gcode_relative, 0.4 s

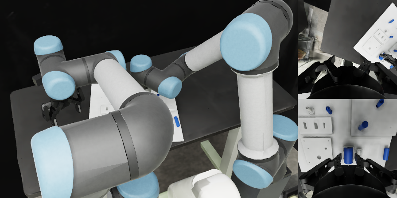R 371 85 41, 0 1 -100, -33 -94 -1, 46. L 341 370 208, 0 0 -100, 34 -94 0, 85. Camera -441 413 974, 67 -30 -68, -41 -91 0

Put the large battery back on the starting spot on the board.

T1 G91 G1 X0.5 Y0.1 Z-1.7 A0.0 B0.0 C0.0 S45.6
T2 G91 G1 X0.0 Y0.0 Z0.0 A0.0 B0.0 C0.0 S84.9
